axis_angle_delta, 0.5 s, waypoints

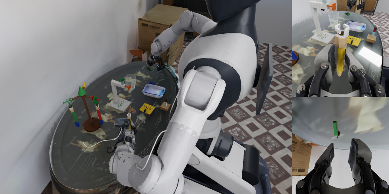R 537 -486 75, 36 -17 -92, 44 90 1, 27. L 313 204 200, 42 -91 -4, -91 -42 4, 15. Camera -47 700 958, 34 -64 -69, -89 -47 0

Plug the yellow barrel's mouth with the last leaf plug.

right position: 0.7 -1.2 -0.6; rotation: -0.14 -0.09 0.99 2.2; gripper: 2.8
left position: 0.0 0.0 -0.1; rotation: -1.00 -0.01 0.09 0.4; gripper: 0.0
